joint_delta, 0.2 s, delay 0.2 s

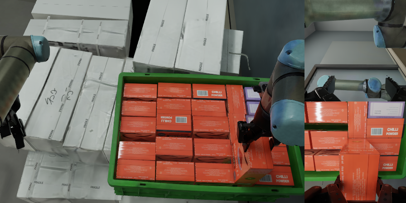R joints 83 -92 89 -75 -95 164, 426 -249 351, -21 -6 -98, 18 -98 2, 59. L joints 102 -64 82 -18 -114 91, 304 396 342, -81 -59 0, 0 0 -100, 88. Camera 113 -30 1061, 48 10 -87, 21 -98 0

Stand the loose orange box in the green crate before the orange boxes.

R496499518484504496460
